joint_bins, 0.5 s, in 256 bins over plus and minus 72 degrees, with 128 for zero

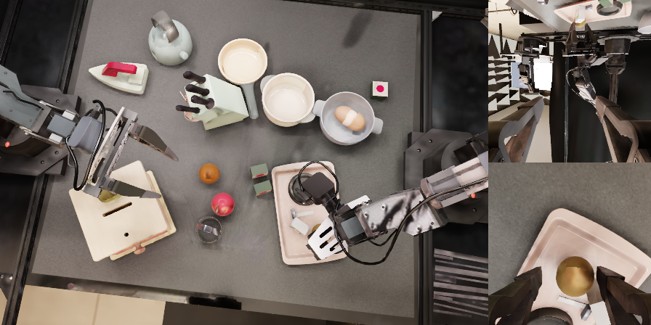R joints 31 2 43 1 39 77, -158 -206 39, -6 9 -99, -68 73 11, 54. L joints -17 -28 64 -1 -23 1, -103 115 223, -27 -94 -21, 96 -27 -3, 62. Camera -211 -25 856, 22 1 -97, 11 -99 1

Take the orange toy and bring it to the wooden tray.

128 110 119 128 155 129 218 128 128 128 128 128 128 255
